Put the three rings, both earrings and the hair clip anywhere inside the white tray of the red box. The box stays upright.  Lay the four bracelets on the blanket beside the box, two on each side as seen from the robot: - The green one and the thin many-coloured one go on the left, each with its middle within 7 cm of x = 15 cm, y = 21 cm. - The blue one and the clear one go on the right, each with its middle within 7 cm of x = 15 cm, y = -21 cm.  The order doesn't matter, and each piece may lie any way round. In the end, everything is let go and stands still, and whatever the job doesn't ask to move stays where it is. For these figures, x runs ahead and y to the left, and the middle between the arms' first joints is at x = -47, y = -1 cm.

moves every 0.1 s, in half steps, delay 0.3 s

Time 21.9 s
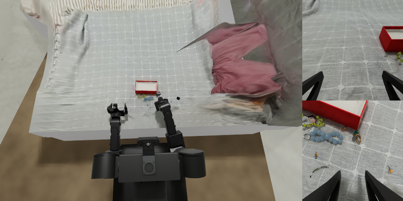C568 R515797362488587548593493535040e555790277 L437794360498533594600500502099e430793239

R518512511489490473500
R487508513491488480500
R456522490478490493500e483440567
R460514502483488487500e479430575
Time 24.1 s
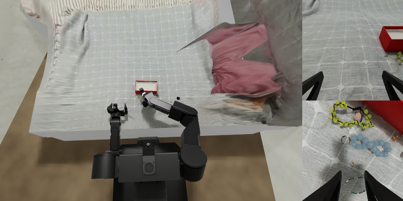C568 R492803362495600508584500553039e564749326 L437794360498533594600500502099e430793239

hold
R500514500
R500524500
R500530498e496488508
R496524490e495480512
R504512502502498494500
R503502512
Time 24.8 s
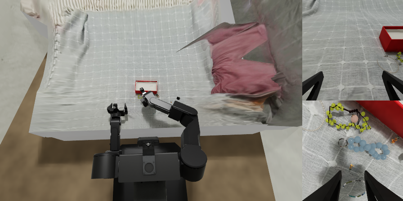C568 R492805363494600508585501553039e564749327 L437794360498533594600500502099e430793239

R504508510
R500512502e498482510
R498516500e495480512
R506506506
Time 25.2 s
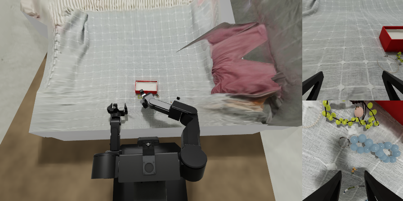C568 R492809363496600508585499553039e563747328 L437794360498533594600500502099e430793239

R504502506
hold
hold
hold
